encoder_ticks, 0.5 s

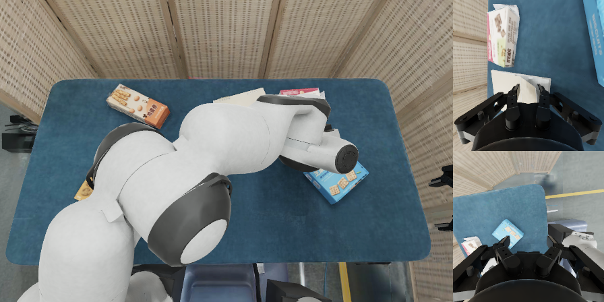R joints -9 -33 -17 -147 -9 114 25, 328 -424 318, -1 1 -100, -100 0 1, 85. L joints -20 42 -25 -103 72 132 -74, 558 -142 61, 49 24 -84, -75 -38 -54, 40. Camera 178 33 873, 35 4 -94, 14 -99 1
1940,1672,1856,377,1940,3346,2335,85,1822,2520,1763,879,2863,3547,1207,40

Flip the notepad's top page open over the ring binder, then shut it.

1940,1672,1856,377,1940,3346,2335,85,1841,2510,1760,888,2845,3548,1256,40
